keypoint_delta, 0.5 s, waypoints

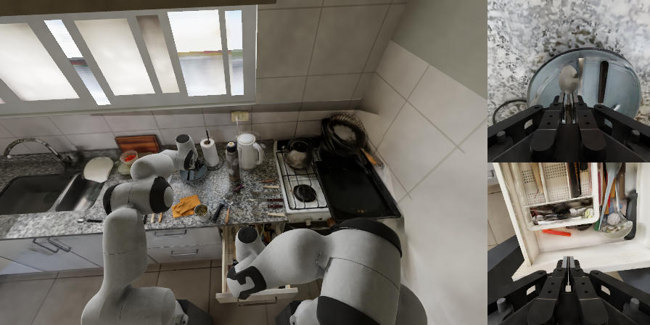R -13 1008 243, -3 99 -10, 100 2 -10, 1. L -335 993 833, -3 98 19, -100 -1 -7, 9. Camera 1268, -2 75 67, 100 3 0

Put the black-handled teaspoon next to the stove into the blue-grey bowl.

R485525403509501518500500523 L498529509512500503493499502
